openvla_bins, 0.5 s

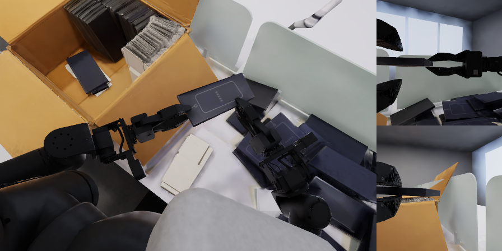R 149 -69 670, -48 -82 31, -2 37 93, 15. L -1 -39 654, 92 -34 18, -5 35 93, 51. Camera 900, 0 -33 -94

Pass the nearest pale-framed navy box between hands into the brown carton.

128 128 128 128 129 128 0 132 127 130 128 127 128 139
